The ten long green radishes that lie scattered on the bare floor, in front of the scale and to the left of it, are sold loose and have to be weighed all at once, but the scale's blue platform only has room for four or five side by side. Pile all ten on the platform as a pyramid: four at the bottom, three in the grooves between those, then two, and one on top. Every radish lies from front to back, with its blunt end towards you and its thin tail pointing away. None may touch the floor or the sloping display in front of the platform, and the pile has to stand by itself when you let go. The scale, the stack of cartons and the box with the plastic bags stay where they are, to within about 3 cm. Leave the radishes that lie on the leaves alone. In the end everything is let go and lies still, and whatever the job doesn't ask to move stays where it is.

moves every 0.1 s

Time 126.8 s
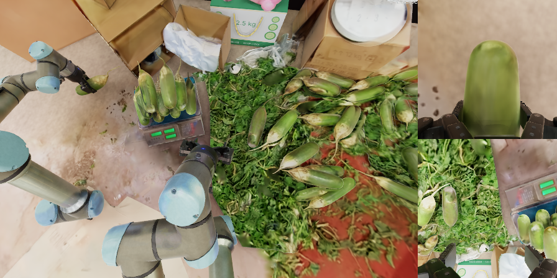C579 R490654276508588547401500517087 L317736367500600500452500588070

L521449455501496500490
L528448451501495500490
L529448451501495500490
L530448451500495500490
L530449451500495500490
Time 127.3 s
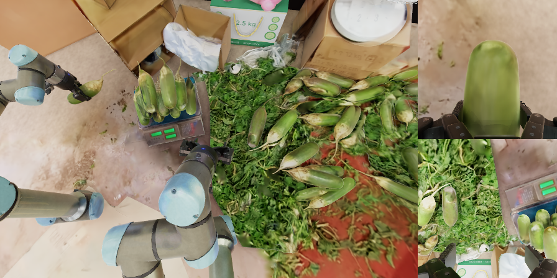C579 R490654276508588547401500517087 L329713345500600501445499584070

L531450452500494500490
L532450453501494500490
L540455461501491500490
L547461468501489500490
L560469482500484500490
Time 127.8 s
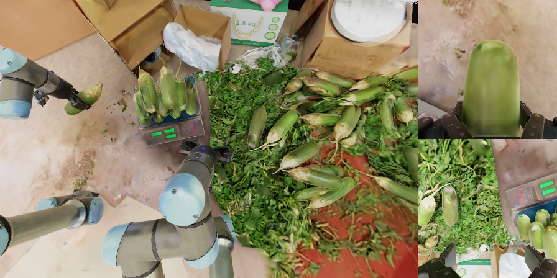C579 R490654276508588547401500517087 L347692327500600501434499575070

L566473489501482500490
L573478496501480500490
L574481497501480500490
L575481499500479500490
L574482500500479499490
